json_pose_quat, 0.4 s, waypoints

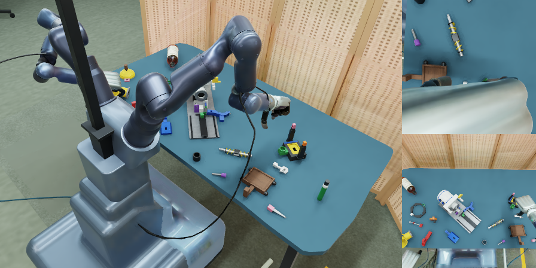R 430 -311 202, -3 17 -98, 98 19 0, 55, tips -13 84 129, -27 129 150, -30 77 98, -43 78 81, -58 81 72. L 141 293 135, 8 4 -100, 92 -40 6, 27, tips -3 91 117, 15 114 147, 17 78 90, 32 83 76, 51 85 69. Camera -399 -758 994, 52 50 -69, 70 -71 1
{"right": {"position": [0.430, -0.311, 0.202], "rotation": [0.068, -0.633, -0.769, -0.056], "gripper": 0.055, "thumb": [-0.013, 0.084, 0.129], "index": [-0.027, 0.129, 0.150], "middle": [-0.030, 0.077, 0.098], "ring": [-0.043, 0.078, 0.081], "little": [-0.058, 0.081, 0.072]}, "left": {"position": [0.141, 0.293, 0.135], "rotation": [0.006, 0.835, 0.549, 0.045], "gripper": 0.027, "thumb": [-0.003, 0.091, 0.117], "index": [0.015, 0.114, 0.147], "middle": [0.017, 0.078, 0.090], "ring": [0.032, 0.083, 0.076], "little": [0.051, 0.085, 0.069]}}

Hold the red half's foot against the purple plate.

{"right": {"position": [0.430, -0.312, 0.202], "gripper": 0.060}, "left": {"position": [0.232, 0.299, 0.077], "rotation": [0.008, 0.841, 0.539, 0.049], "gripper": 0.033, "index": [0.015, 0.113, 0.147]}}
